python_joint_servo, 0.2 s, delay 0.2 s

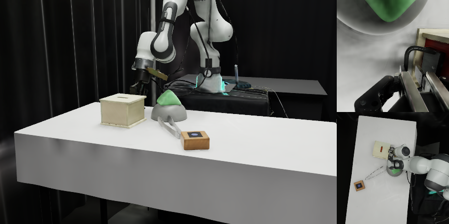R joints -17 25 -2 -136 61 179 15, 480 -236 51, 30 -10 -95, 95 -7 31, 25. Camera 1807 382 390, -92 -32 -24, -33 94 0
arm.servo_j([-0.298, 0.430, -0.027, -2.379, 1.068, 3.117, 0.261])
arm.gripper.move(0.025)

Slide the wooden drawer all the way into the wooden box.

arm.servo_j([-0.071, 0.154, -0.319, -2.580, 0.702, 3.011, 0.581])
arm.gripper.move(0.030)
